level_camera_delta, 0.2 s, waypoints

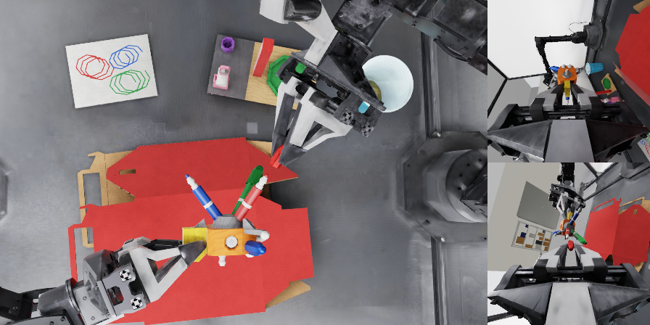R 81 535 44, -51 29 -81, -30 82 49, 14. L -20 557 -68, 93 9 36, -12 99 6, 12. Camera 867, 7 100 6, 100 -7 0

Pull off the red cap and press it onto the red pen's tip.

R501498502500501500486 L500508501501500502488
